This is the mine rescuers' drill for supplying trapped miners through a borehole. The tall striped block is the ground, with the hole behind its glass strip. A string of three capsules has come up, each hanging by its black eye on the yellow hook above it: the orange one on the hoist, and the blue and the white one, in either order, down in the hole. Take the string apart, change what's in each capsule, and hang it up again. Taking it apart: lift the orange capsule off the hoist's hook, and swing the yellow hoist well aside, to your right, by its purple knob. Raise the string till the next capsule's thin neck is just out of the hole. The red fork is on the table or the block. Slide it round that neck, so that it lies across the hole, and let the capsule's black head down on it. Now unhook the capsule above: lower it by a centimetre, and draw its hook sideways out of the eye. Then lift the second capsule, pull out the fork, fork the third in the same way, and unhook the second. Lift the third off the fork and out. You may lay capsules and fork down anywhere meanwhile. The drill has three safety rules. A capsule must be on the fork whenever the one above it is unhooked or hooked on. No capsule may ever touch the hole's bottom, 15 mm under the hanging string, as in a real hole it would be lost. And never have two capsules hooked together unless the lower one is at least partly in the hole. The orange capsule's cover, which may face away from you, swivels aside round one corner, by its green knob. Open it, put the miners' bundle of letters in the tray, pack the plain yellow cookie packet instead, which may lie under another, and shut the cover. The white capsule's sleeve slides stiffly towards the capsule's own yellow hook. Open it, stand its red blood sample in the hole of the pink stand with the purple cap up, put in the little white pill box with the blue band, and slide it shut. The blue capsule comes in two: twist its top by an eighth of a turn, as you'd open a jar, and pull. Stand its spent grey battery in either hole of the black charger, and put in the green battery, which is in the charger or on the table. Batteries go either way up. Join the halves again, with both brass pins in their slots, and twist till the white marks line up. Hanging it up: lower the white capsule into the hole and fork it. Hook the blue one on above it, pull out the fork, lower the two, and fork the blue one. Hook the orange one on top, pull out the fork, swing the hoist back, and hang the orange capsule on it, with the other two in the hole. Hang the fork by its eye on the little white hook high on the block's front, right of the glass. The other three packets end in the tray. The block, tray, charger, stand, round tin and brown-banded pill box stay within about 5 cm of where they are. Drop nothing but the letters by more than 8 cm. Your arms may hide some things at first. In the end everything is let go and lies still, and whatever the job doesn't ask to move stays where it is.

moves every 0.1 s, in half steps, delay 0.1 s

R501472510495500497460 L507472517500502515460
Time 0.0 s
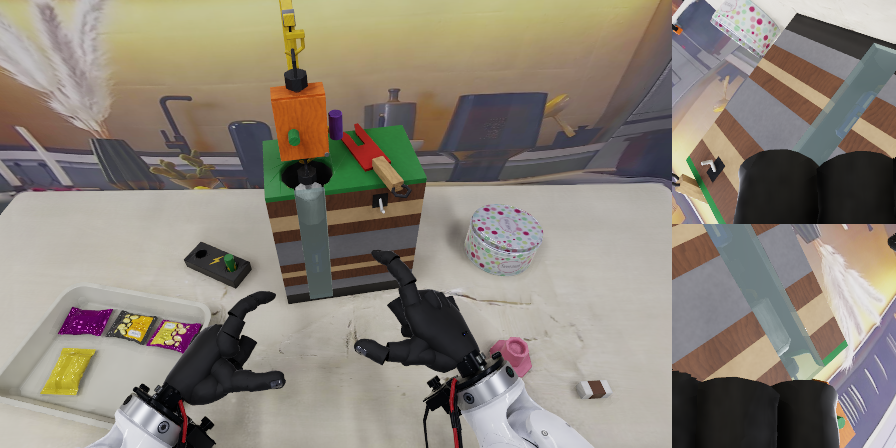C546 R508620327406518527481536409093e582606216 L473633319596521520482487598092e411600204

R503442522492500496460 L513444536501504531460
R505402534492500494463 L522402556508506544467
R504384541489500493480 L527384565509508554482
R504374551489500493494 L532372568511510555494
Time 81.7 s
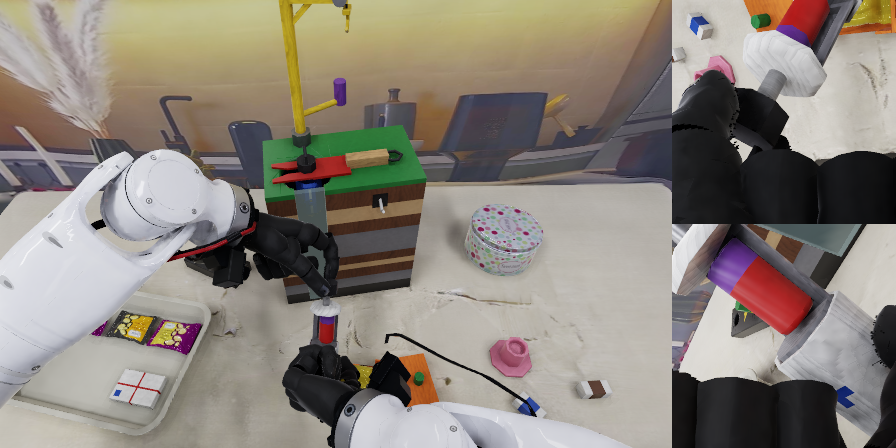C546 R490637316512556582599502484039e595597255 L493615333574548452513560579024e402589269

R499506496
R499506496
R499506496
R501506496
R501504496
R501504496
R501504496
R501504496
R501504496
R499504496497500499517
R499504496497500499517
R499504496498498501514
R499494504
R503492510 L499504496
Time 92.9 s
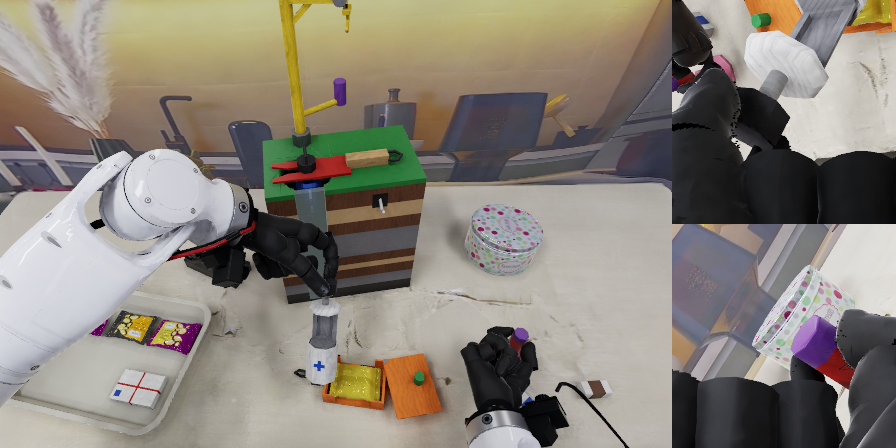C546 R564646327580511559559499419017e605591240 L493614333574548452513559579024e402588269

R514514510
R506518505
R501518502
R500520500
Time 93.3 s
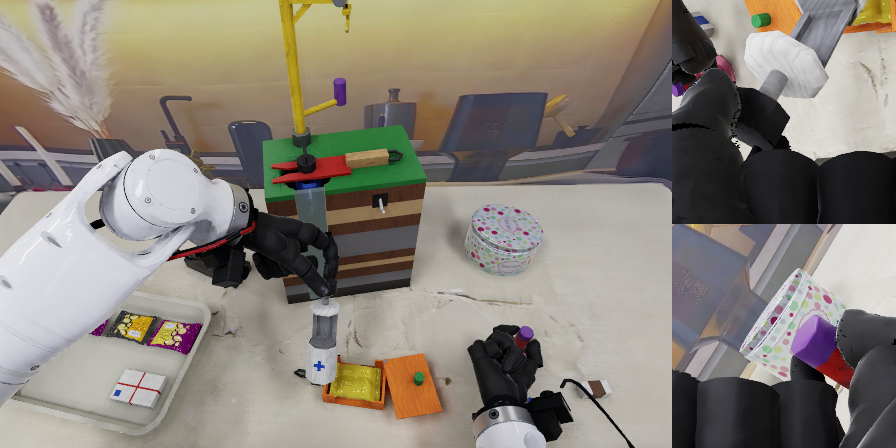C546 R567649329580511558559499419017e605592240 L493614333574548452513559579024e402588269

R500518500
R501510502
hold
hold
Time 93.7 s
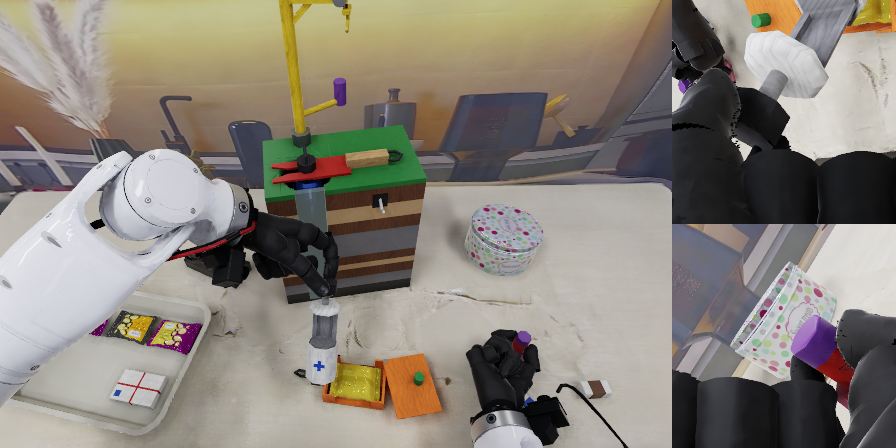C546 R567652329580511558559499419017e604593240 L493614333574548452513559579024e402588269

hold
R501500502499500498521
R500500500499500498521
R500500500500500500513
hold
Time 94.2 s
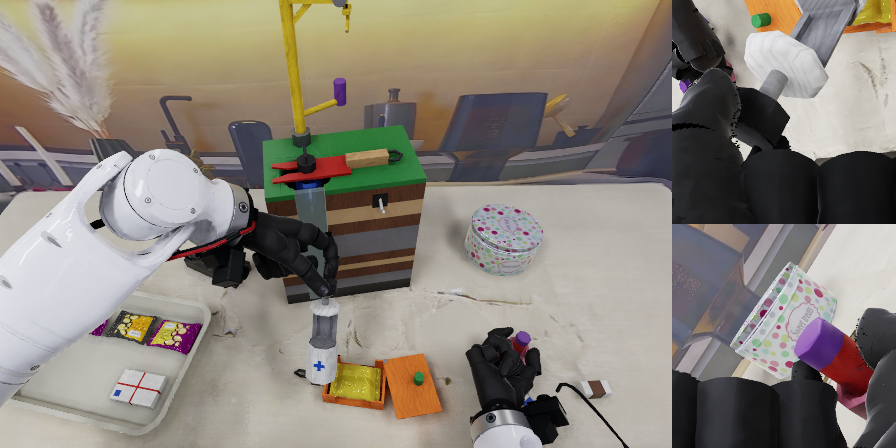C546 R567652329580511558559499419031e604593240 L493614333574548452513559579024e402588269

hold
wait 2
R481488487
R462474474
R454458473498510520500
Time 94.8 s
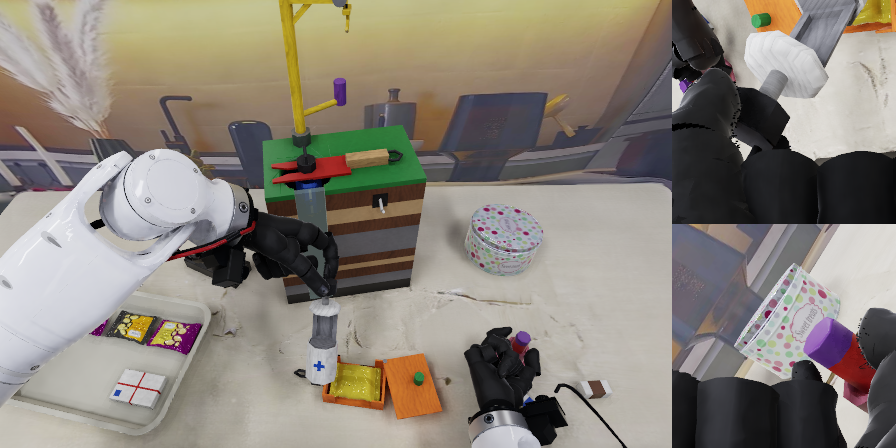C546 R565650328581510558559499419031e603593240 L493614333574548452513559579024e402588269

R458444480494518535500
R460426492494524548500
R463422495494528554500
R465420496497528556500
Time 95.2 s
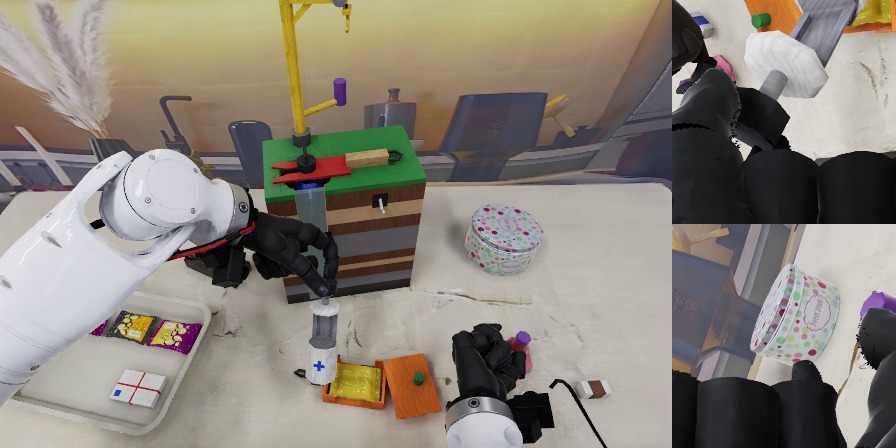C546 R557639324582535545545509411031e602595238 L493614333574548452513559579024e402588269

R468422498496528554500
R477438495498530553500
R485450492500532552500e453536471
R498476486499536551500e448538456
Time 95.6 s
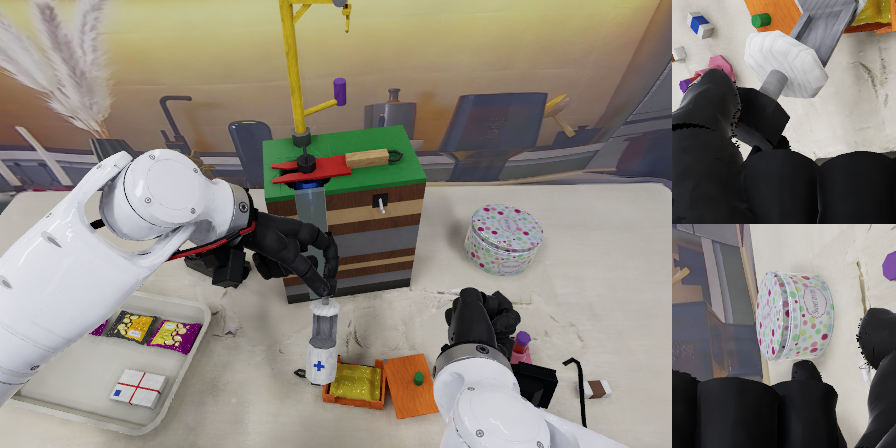C546 R551626323570566527520519404031e597599237 L493614333574548452513559579024e402588269

R507494481501540550500
R518514478502542547500
R526528475502542546500
R537548472503544543500e465508421
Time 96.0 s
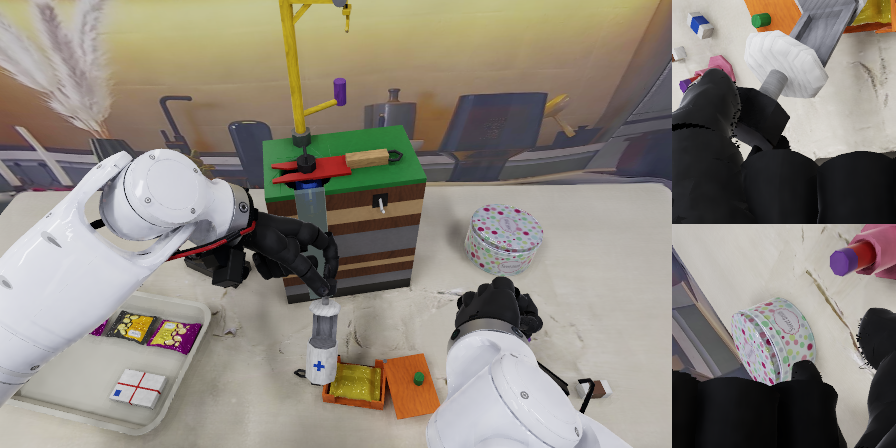C546 R552626319546588512484521404031e589604228 L493614333574548452513559579023e402588269

R543558470504546541500e459506410
R551576463502548539500
R552578465504546539500
R554578464503546537500
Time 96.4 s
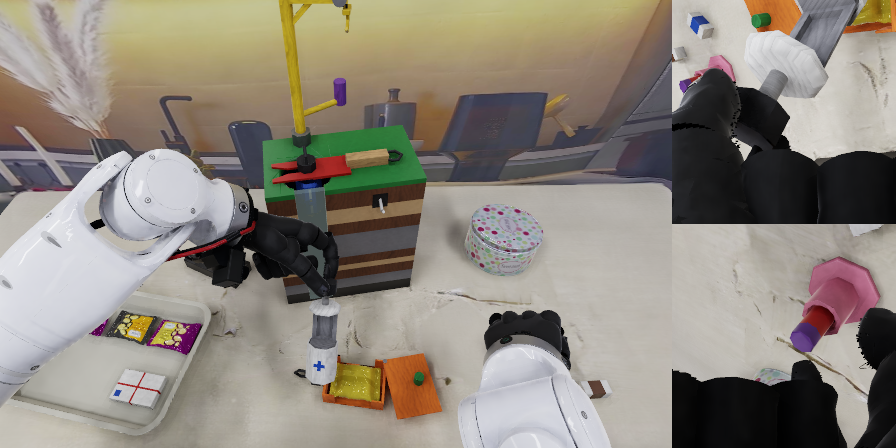C546 R560638314518598505448514415031e583605214 L493614333574548452513559579023e402588269

R552574467503544535500
R542556474501532525500
R531538480500522515500e478496471
R516518491500512506500e483500485
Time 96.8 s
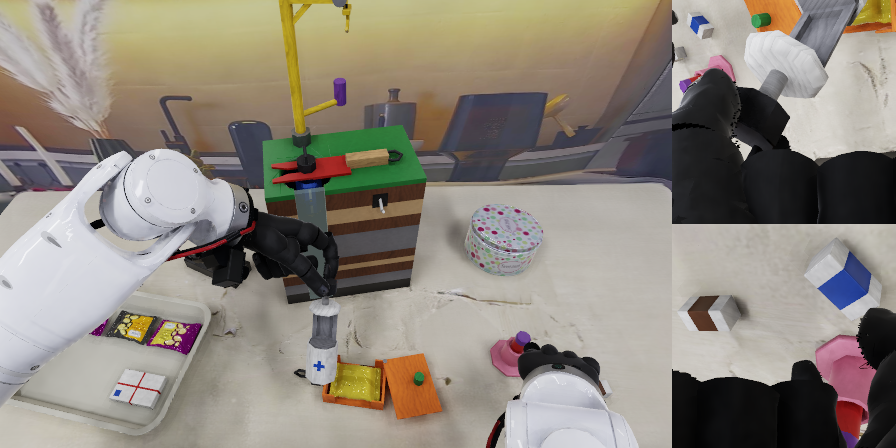C546 R568651308497600505426502432031e580602205 L493614333574548452513559579023e402588269

R507506496
hold
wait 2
R502516499500502500500
R500532500500506500500
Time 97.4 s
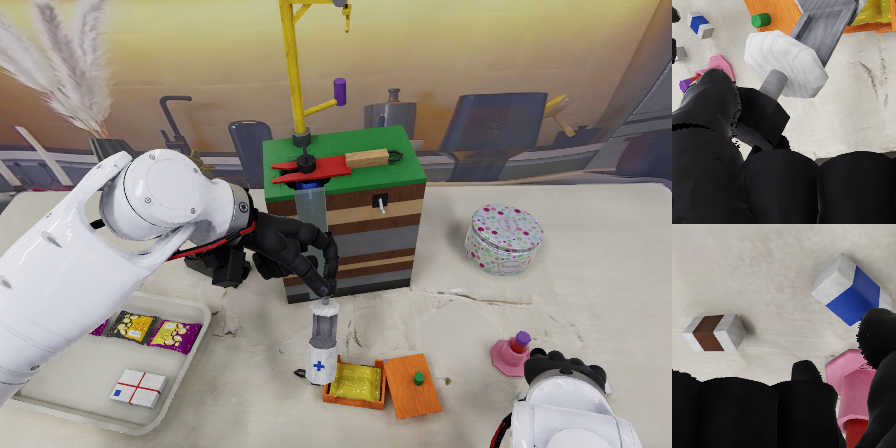C546 R569653308496600506424500435031e578603203 L493614333574548452513559579023e402588269

R497542499498506501500
R496544501500506500500
R498540501
R496538499498504501500e468510498
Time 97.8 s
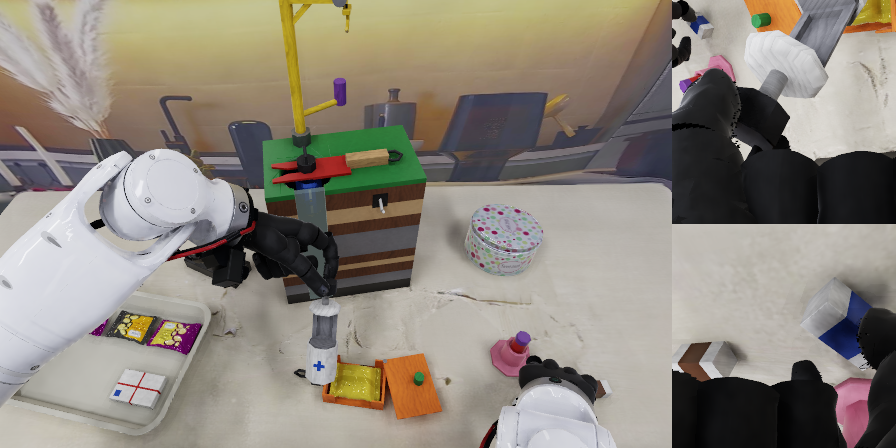C546 R569661308496600506421501439031e575604204 L493614333574548452513559579023e402588269

R498522501e472508498
R500508500
hold
hold
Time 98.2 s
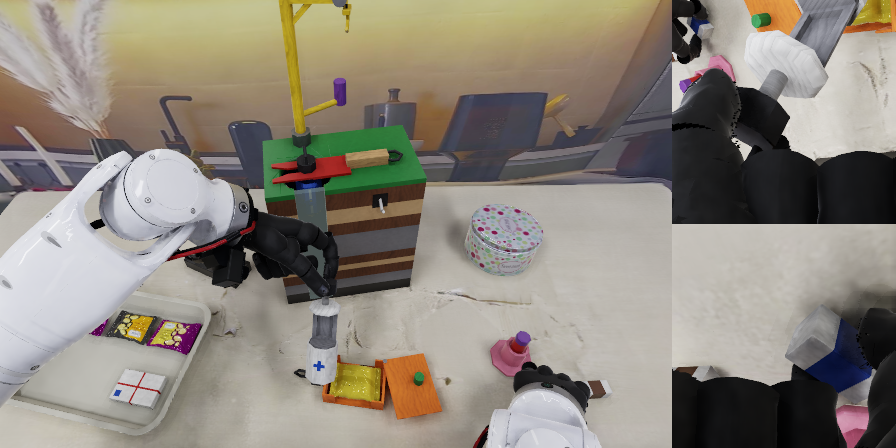C546 R569665308496600505420500440031e571605204 L493614333574548452513559579023e402588269

hold
R500500500500500500468
R500500500500500500468
R500500500500500500487
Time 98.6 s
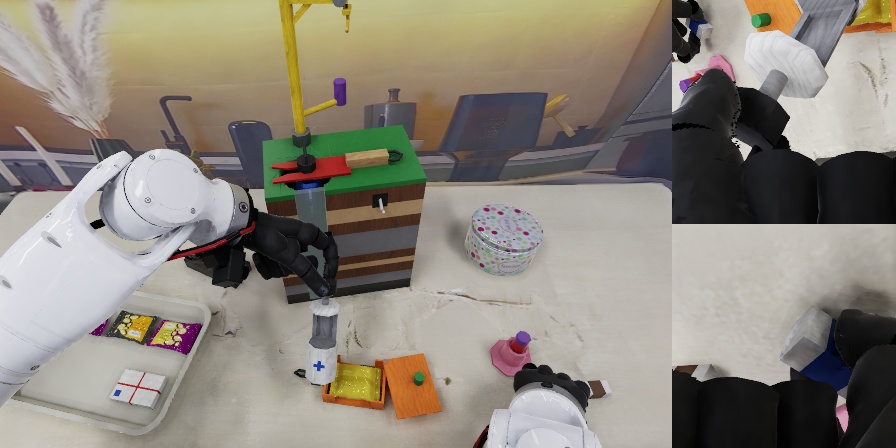C546 R569665308496600505420500440017e571605204 L493614333574548452513559579023e402588269

R500500500500500500487
R500500500500500500487
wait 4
R497474499
R496450499502498499490
R470446493510480491490
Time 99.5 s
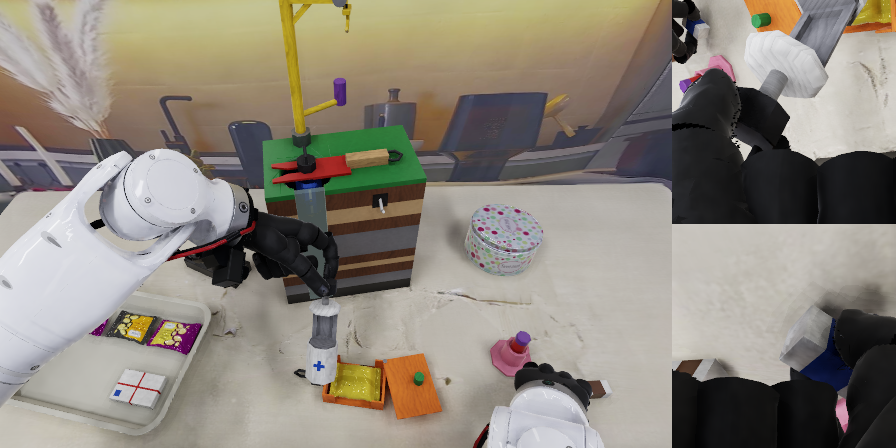C546 R569661308496600505420500440017e572605203 L493614333574548452513559579023e402588269

R446458481515464483490
R421472468517452480490
R416476468518450478490
R413478464517448476490e526462462
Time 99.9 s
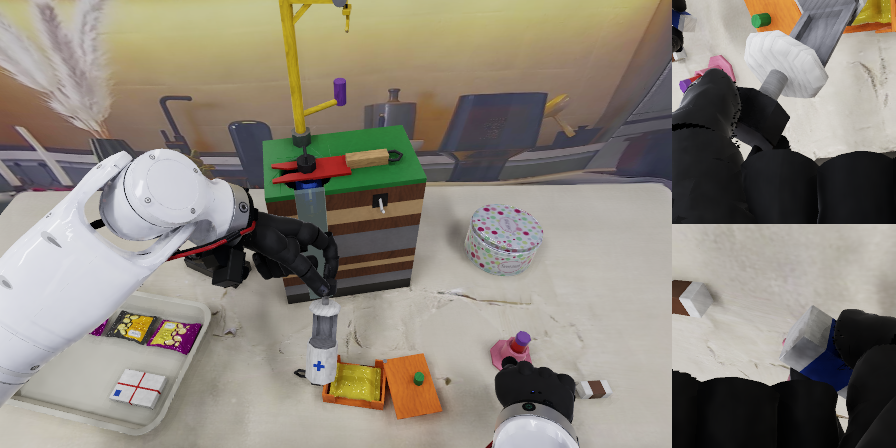C546 R558652306507598519439519423017e577599197 L493614333574548452513559579023e402588269

R413478464517448476490e526466471
R416480466517450476490
R419480469517450476490
R420480473515448474490
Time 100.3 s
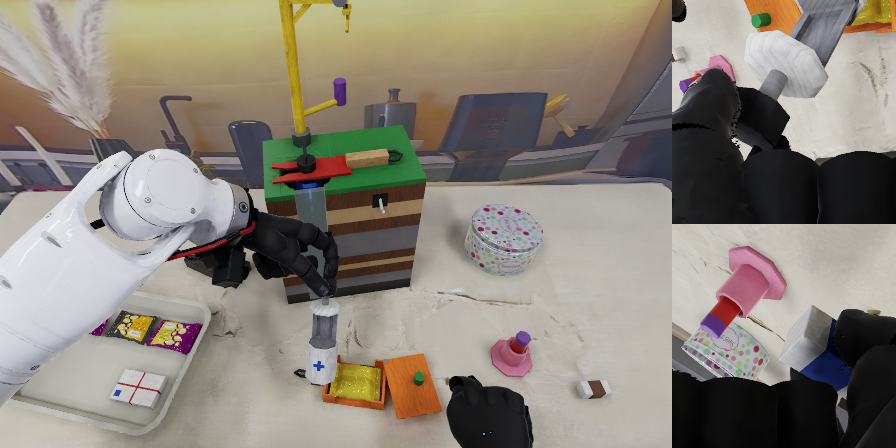C546 R541646300515591538476541412017e583593192 L493614333574548452513559579023e402588269

R421478477514448472490
R424474484514450472490
R424474491514450470490
R427470500513450469490
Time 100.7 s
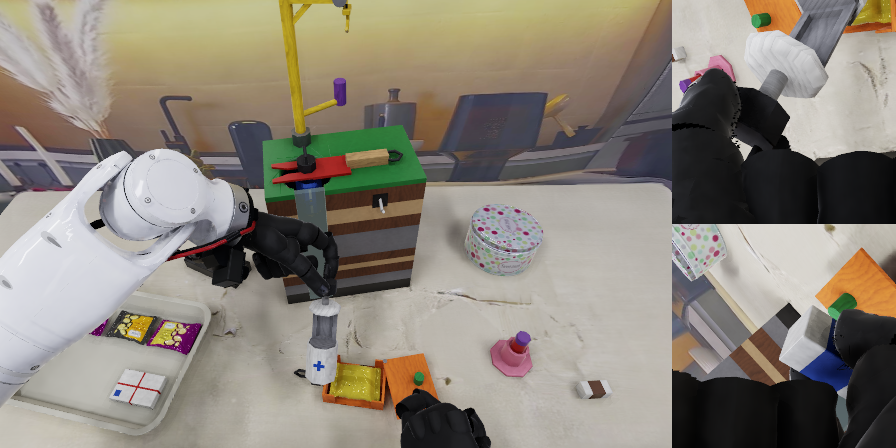C546 R525641297516583554519551416017e589590194 L493614333574548452513559579023e402588269

R430468505511452469490
R434464517511452467490
R436462522509454463490
R439458534509456462490
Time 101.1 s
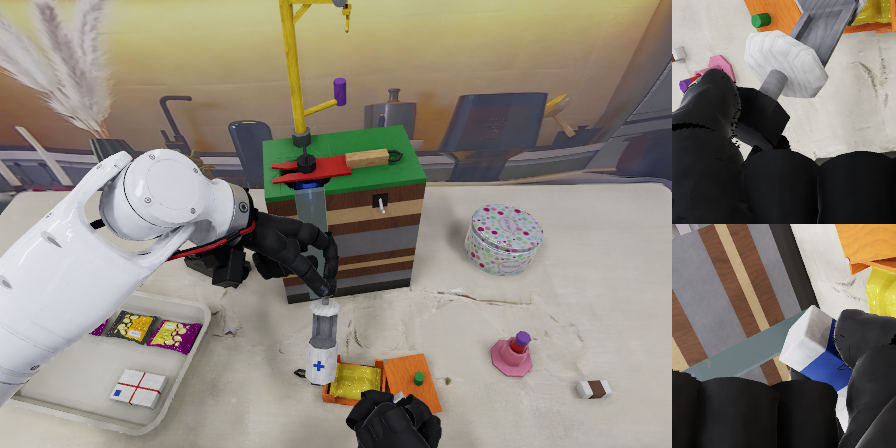C546 R513636298515575564555547431017e593592201 L493614333574548452513559579023e402588269

R441458540507456462490
R444456547506458460490
R444454549506458460490
R444452549507460462490
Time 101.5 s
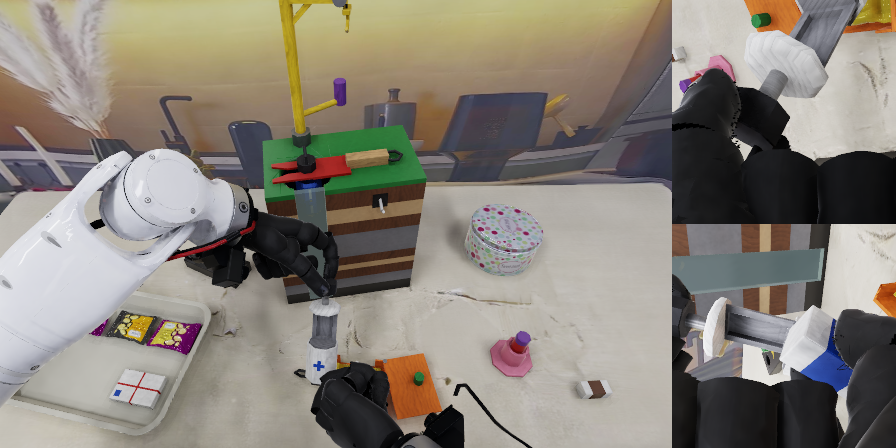C546 R499629306514568572588524459017e592600217 L493614333574548452513559579023e402588269

R448456548508464464490
R459464536506472473490
R472476525505480482490
R485490513501490491490e498498547
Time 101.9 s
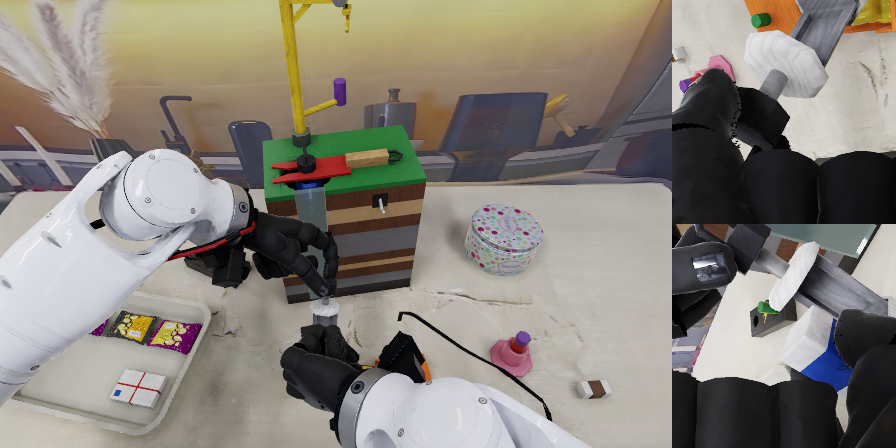C546 R491622314512563577598503482017e587606236 L493614333574548452513559579023e402588269

R495496504e503496522
hold
hold
hold
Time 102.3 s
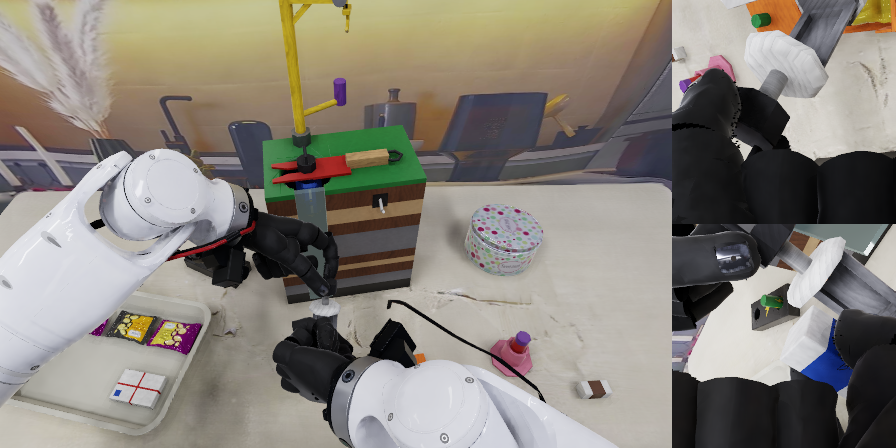C546 R489621315512562577599500485017e586606241 L493614333574548452513559579023e402588269

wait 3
R502510512498504501490
R503520522498508501490
R503526530499508503490
R503526530497508503490e497500516
R504520526498506501490
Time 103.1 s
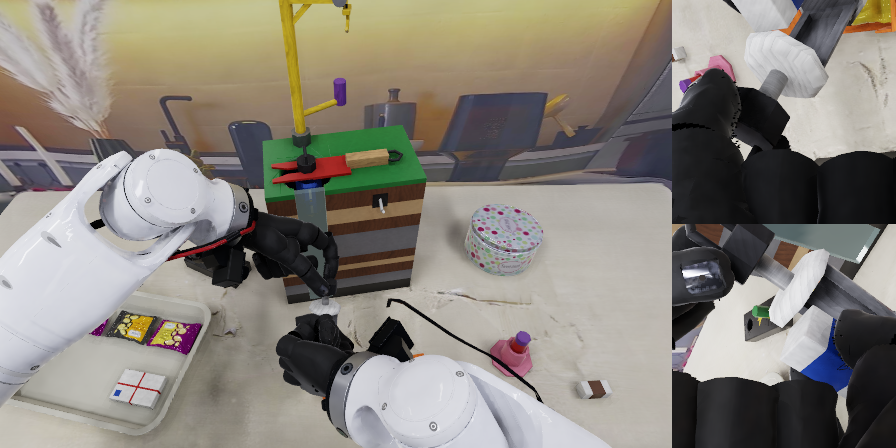C546 R490625319514564576598501480017e585606241 L493614333574548452513559579023e402588269

R503512522
R502512518
R501510516
R501506510
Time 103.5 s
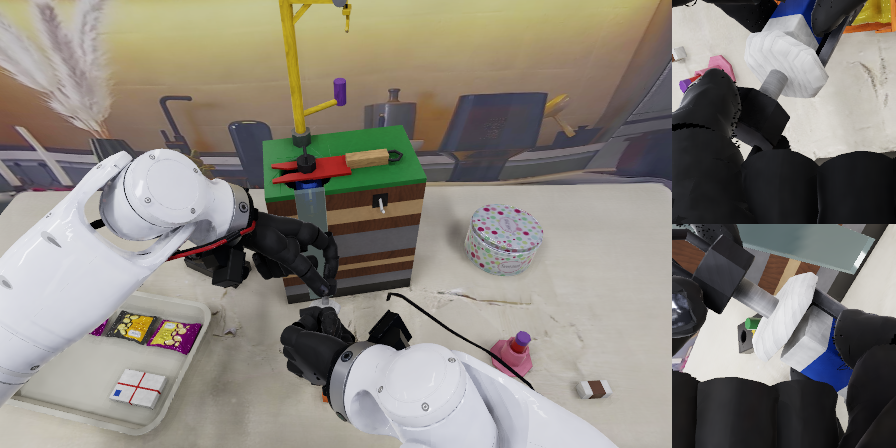C546 R490628323516564575598501479017e585606244 L492614333574548453512559579023e402588269

R504502505e507494510
R504502505e507494508
R504502505
R503502503
